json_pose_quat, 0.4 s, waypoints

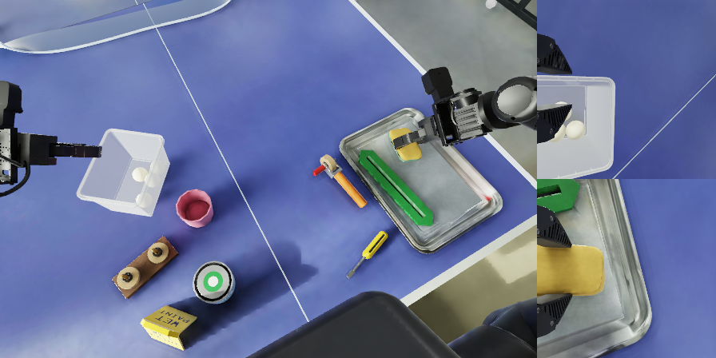R 376 -555 41, 32 -8 -94, -22 -98 1, 54. L 652 212 166, 36 -36 -86, -60 -80 9, 36. Camera 145 5 756, 39 -20 -90, -45 -89 0
{"right": {"position": [0.376, -0.555, 0.041], "rotation": [0.021, 0.980, -0.109, 0.165], "gripper": 0.054}, "left": {"position": [0.652, 0.212, 0.166], "rotation": [0.123, 0.918, -0.292, 0.237], "gripper": 0.036}}

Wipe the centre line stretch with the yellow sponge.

{"right": {"position": [0.406, -0.465, 0.082], "rotation": [-0.060, 0.981, 0.072, 0.172], "gripper": 0.047}, "left": {"rotation": [0.123, 0.919, -0.292, 0.236]}}
